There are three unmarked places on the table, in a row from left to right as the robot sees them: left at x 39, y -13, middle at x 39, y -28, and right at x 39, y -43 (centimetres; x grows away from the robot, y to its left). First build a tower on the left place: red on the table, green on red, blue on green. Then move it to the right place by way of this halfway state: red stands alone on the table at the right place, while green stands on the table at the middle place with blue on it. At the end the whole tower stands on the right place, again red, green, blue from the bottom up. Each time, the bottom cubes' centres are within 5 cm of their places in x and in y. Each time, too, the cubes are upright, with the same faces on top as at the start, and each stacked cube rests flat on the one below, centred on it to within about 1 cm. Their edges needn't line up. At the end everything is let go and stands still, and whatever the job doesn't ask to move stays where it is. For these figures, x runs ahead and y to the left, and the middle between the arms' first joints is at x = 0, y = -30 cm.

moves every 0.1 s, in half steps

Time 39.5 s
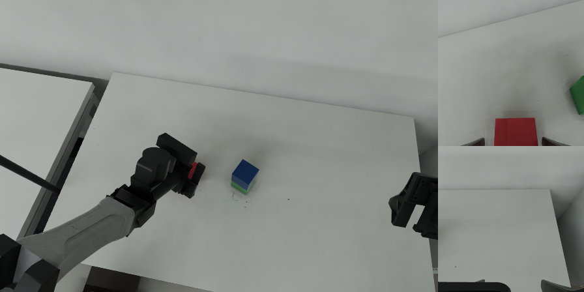C564 R590634284514568572598500481073 L479681319544560567583501444074

L504512501
L504514499
L504514497
L502508498
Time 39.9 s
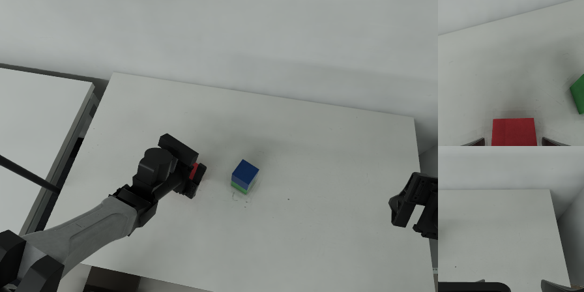C564 R590634284514568572598500481073 L479683318544561566583501444074

hold
hold
hold
hold
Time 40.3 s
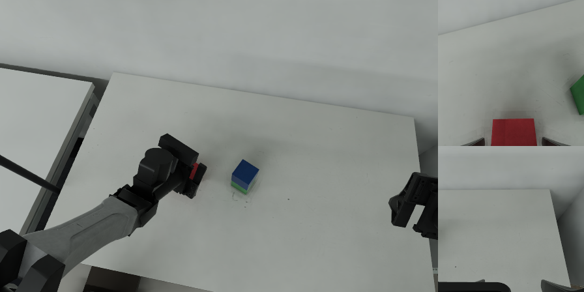C564 R590634284514568572598500481073 L480683319544561566583500445074

hold
L500502500500500500460
L500502500500500500460
L500502498500500500460
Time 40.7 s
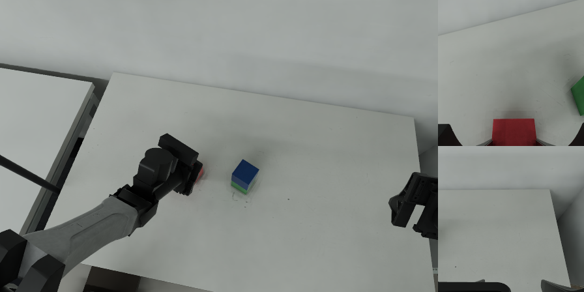C564 R590634284514568572598500481073 L479683319544560567583501445045

L500502498498500500460
L500502498500500500460
L500502498500500500460
L500478498
L500454498
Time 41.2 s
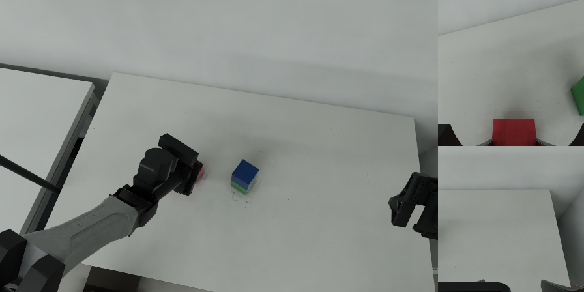C564 R590634284514568572598500481073 L479683319544561566583500445045

L518440480
L535428462
L571444426
L590468400
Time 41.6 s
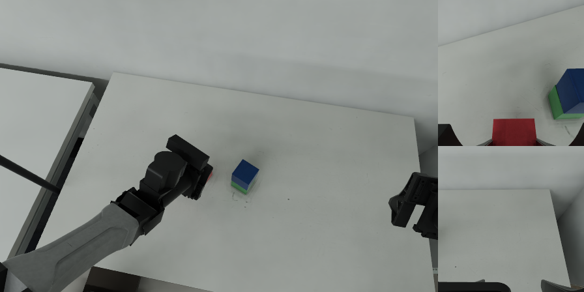C564 R590634284514568572598500481073 L489674312546559566582501442045

L602488391495494503490
L601498394495488503490
L603496414496482503490
L610496429498480502490
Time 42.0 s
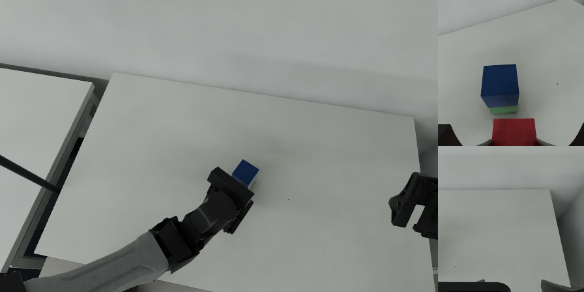C564 R590634284514568572598500481073 L508673294549560563579501439045

L619500463498480502490
L623504491498480502490
L621504541499482504490
L618504570499484504490
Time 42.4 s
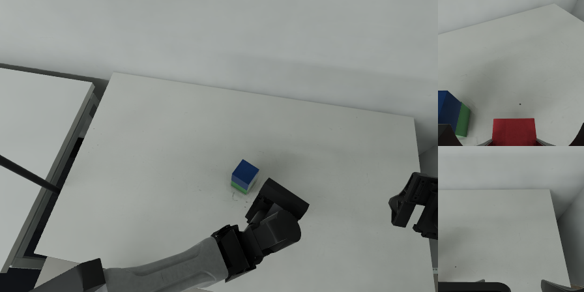C564 R590634284514568572598500481073 L537673290547560565581500442045

L601512583499488506490
L586522582499490506490
L545544562498492509490
L519560543496494511490
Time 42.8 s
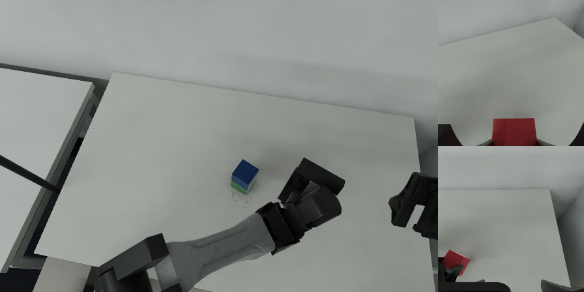C564 R590634284514568572598500481073 L554675301546558568583499445045

L492560522496496511490
L486548513498498509490
L486524513
L488508513
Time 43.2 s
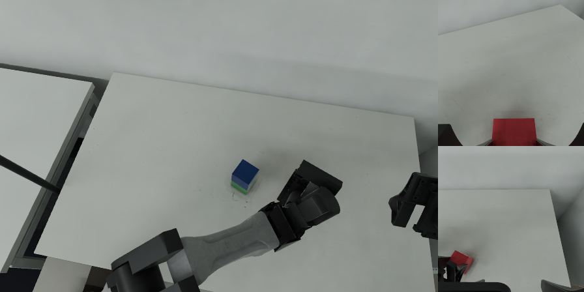C564 R590634284514568572598500481073 L554682302543560567584501445045

L488508513
L486510511
L486510511
L486512511
L486512511
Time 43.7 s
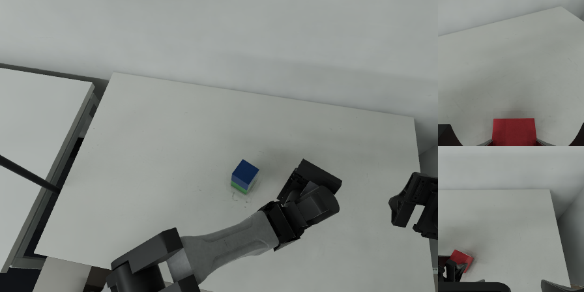C564 R590634284514568572598500481073 L554682303543560567584500446045

L487510507
L493508504
L498504498
hold
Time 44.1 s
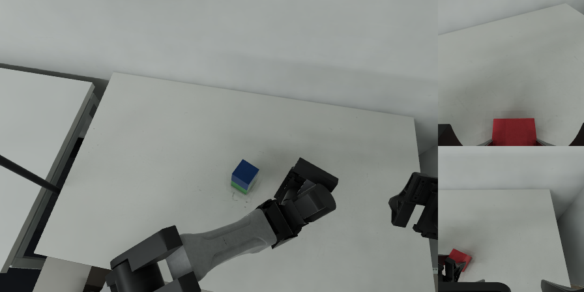C564 R590634284514568572598500481073 L553683304542561568584501446045

hold
hold
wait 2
L502500498500500500530
L502500498500500500530
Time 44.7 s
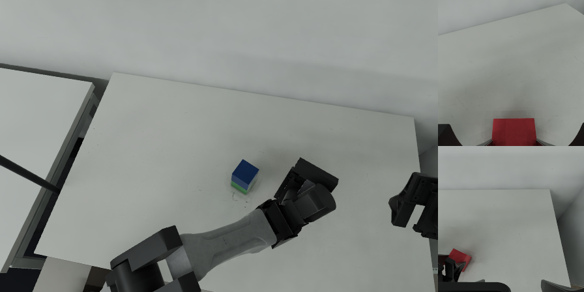C564 R590634284514568572598500481073 L553683304542560568584502446055

L500500500498500500528
L500500500498500500508
hold
hold
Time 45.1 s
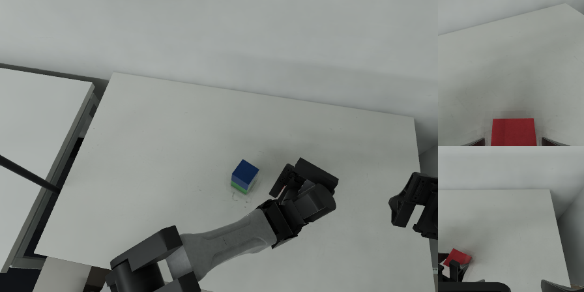C564 R590634284514568572598500481073 L553683304542561568584502446073

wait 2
L493490477
L485478458
L457458429500500500500
L437428403504500497500
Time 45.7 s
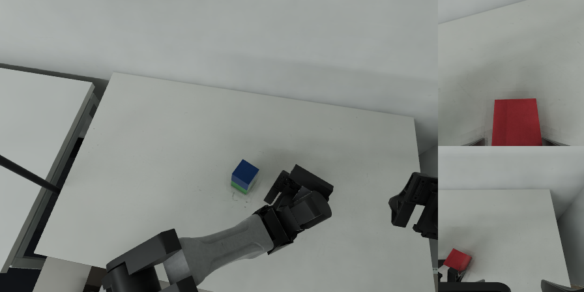C564 R590634284514568572598500481073 L547686298539565566584505446073

L416404419510498490500
L406396450516496480500
L384422503520494476500
L366452542522494477500
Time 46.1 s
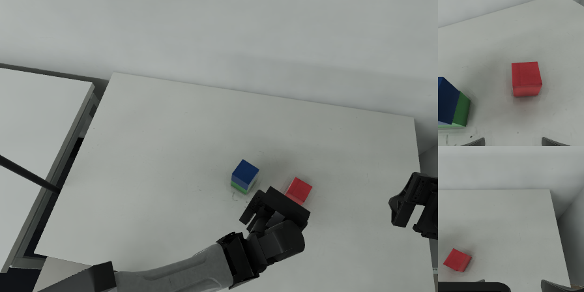C564 R590634284514568572598500481073 L529677287542561567583504445073

L374470563522494479500
L395470564520498480500
L438458547518506478500
L466452533516510476500
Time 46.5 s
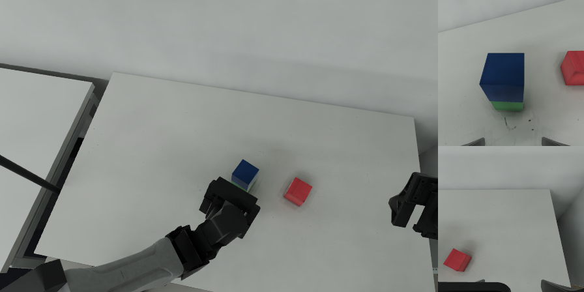C564 R590634284514568572598500481073 L508680295539557573586505450073

L496450519514510479500
L508458509511508483500
L515464503510508488500
L510470500508506490500
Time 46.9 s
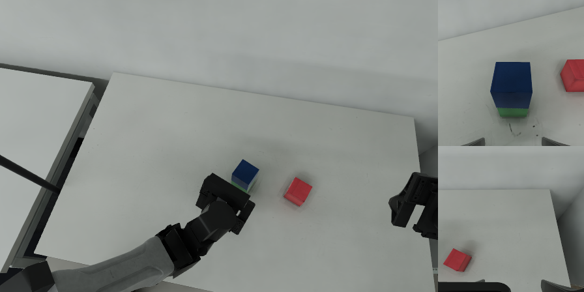C564 R590634284514568572598500481073 L507677297543553573585503448073

L506472501506504491500
L506474499506504491500
L504476501505502493500
L504482501503502495500
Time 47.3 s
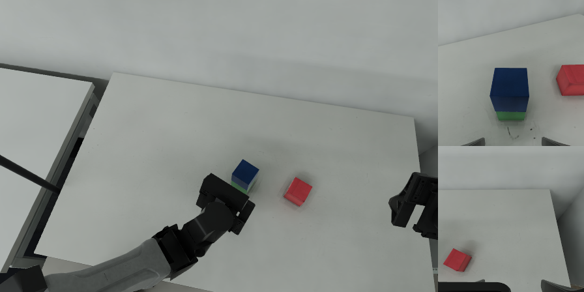C564 R590634284514568572598500481073 L507675297546550574585502447073

L502492502
hold
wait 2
L512508520
L524514540
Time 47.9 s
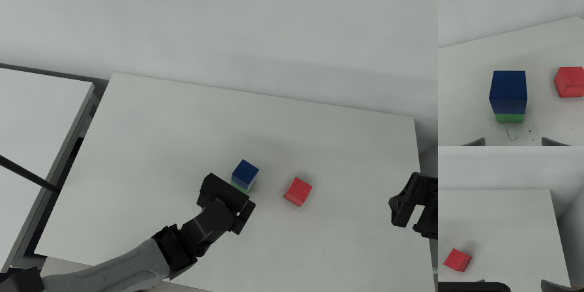C564 R590634284514568572598500481073 L508674298547549573584501446073

L537524562
L546532574
L544536566
L542538557
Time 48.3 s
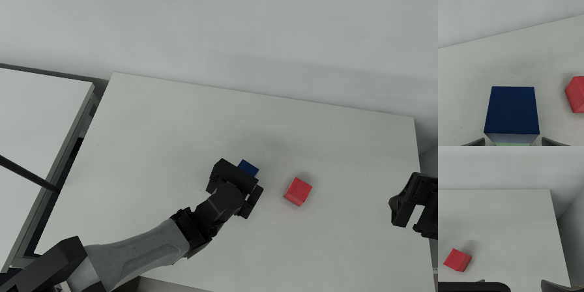C564 R590634284514568572598500481073 L514679307545550574585501447073

L533534540
L524532530
L513524522
L506518519
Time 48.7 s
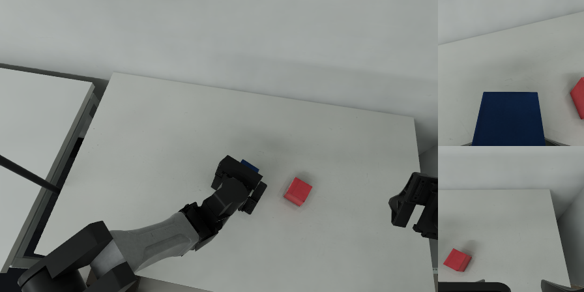C564 R590634284514568572598500481073 L516684310546550573584501446073

L503512516
L505510513
L504512509
L502516508
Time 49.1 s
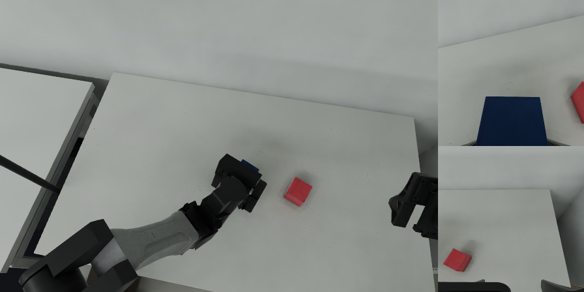C564 R590634284514568572598500481073 L517683311547549574584501446073

L501516506
L501516506
L499514506
L501504506
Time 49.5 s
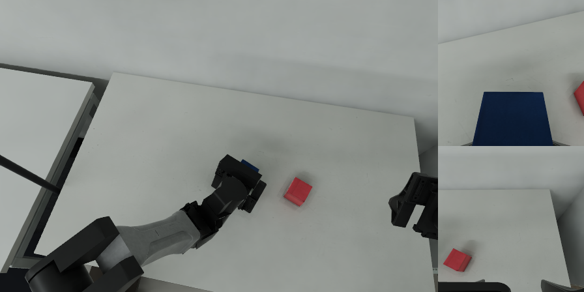C564 R590634284514568572598500481073 L516685312546550573584501446073

L503496505
L503496504
L502498500
hold
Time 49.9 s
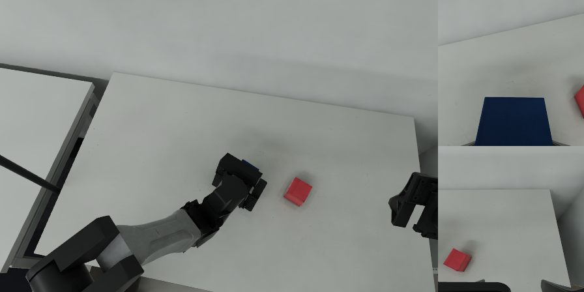C564 R590634284514568572598500481073 L517685313547549574584501446073

hold
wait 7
L498502498500500500460
L498502498500500500460
L498502498500500500460
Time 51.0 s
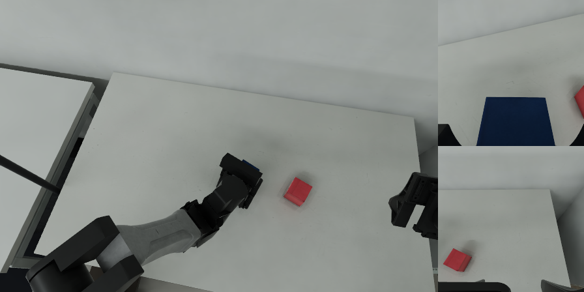C564 R590634284514568572598500481073 L517685313547549574584501446046

L500502498500500500460
L498502498500500500460
L498502498500500500460
L498480498
L498456498
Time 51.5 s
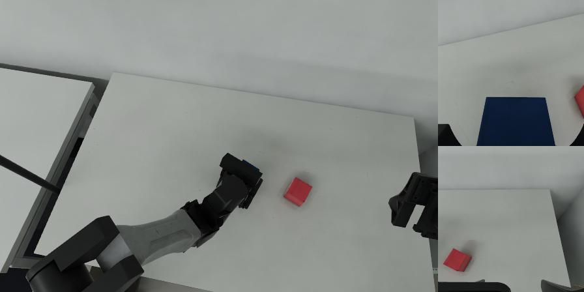C564 R590634284514568572598500481073 L517685313547549574584501446046

L511416496
L525376495
L564362493
L592372483503498495490
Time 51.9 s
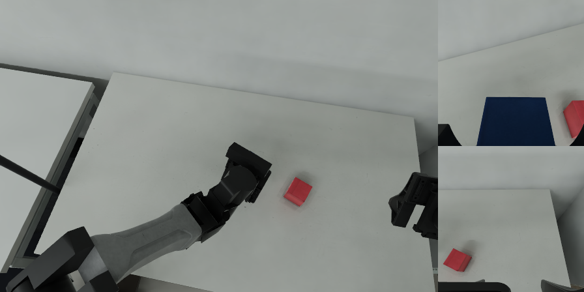C564 R590634284514568572598500481073 L520673313546549574584501446046

L617424464
L623474454495496505490
L610522461492494512490
L589546467491490516490
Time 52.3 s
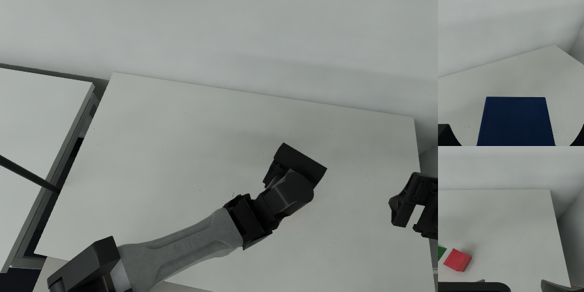C564 R590634284514568572598500481073 L544659308552544573582498443046

L555544481493488514490
L537530492497488507490
L514512499498490502490
L505500503500492500490
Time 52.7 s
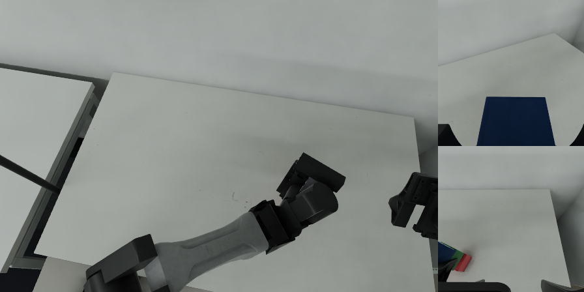C564 R590634284514568572598500481073 L553667305547550573583502444046

L500494502500494500490
L502490502
L504490501
L504490501
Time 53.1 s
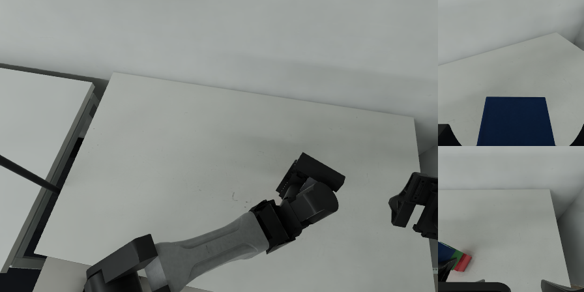C564 R590634284514568572598500481073 L552667305546550573584502446046

L504492501
hold
L499504496
L500506498
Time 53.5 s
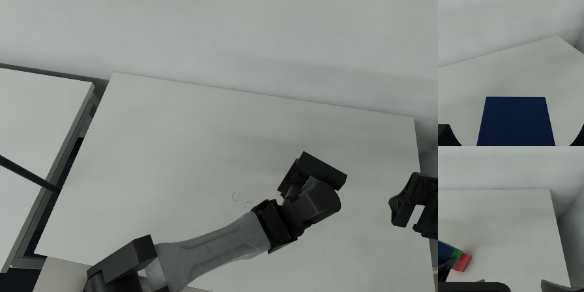C564 R590634284514568572598500481073 L553666305546549574585502447046

hold
hold
hold
L502496502
L502496500
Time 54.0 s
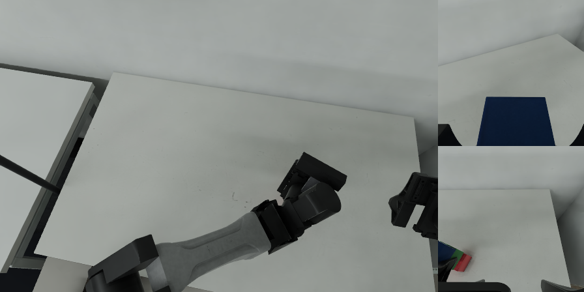C564 R590634284514568572598500481073 L553667305545550574585502447046

L502496500
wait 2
L500508498
L497520496
L497528496
L497536496
L495538495
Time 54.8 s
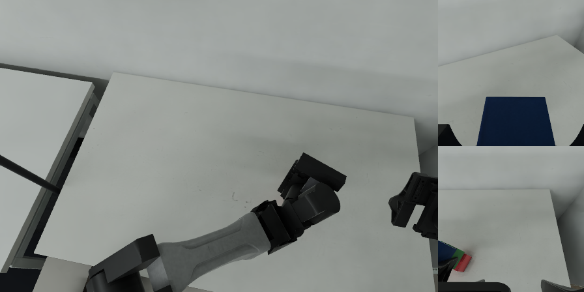C564 R590634284514568572598500481073 L553668305546549574585501447046

L495536495
L495526495
L497518496
L497516496
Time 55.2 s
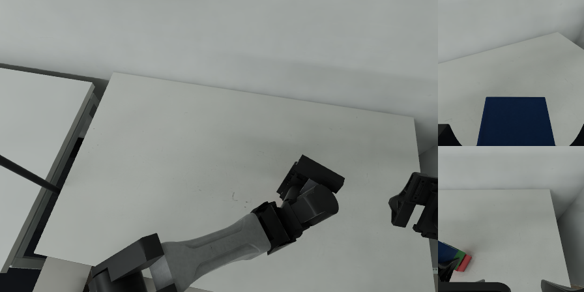C564 R590634284514568572598500481073 L553670305546549574585502447046

L495516497
L495518497
L495518497
L495516497
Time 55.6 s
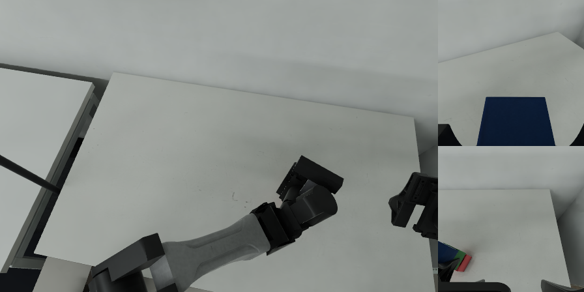C564 R590634284514568572598500481073 L553671305546549574585502447046

L495512497
L498504498
hold
hold
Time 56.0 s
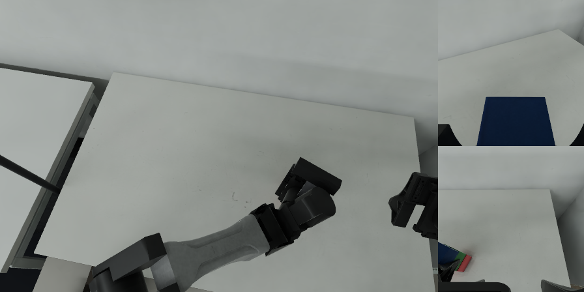C564 R590634284514568572598500481073 L552672305546550574584502446046

hold
L500498500500500500529
L500498500500500500529
L500498500500500500528
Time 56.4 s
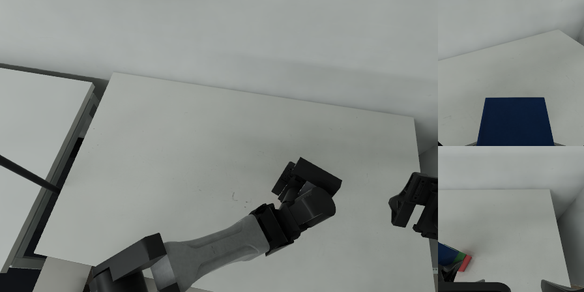C564 R590634284514568572598500481073 L552672305546549574584502446071

L500498500500500500508
hold
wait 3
L494490483
L489480466
